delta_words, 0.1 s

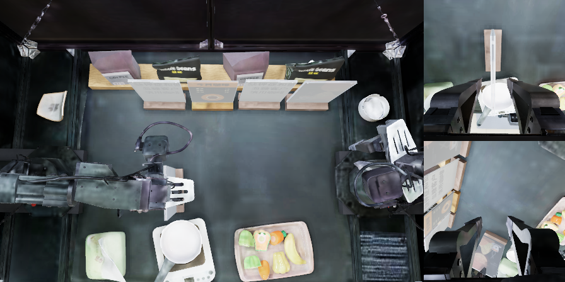R 305 583 51, -39 91 15, 36 31 -88, 31. L -107 673 -29, 1 100 -1, 100 -1 5, 36. Camera 865, 0 99 14, 100 0 0

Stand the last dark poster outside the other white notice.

R tipaway 0 open 1 L left 3 down 12 tipleft 1 close 5
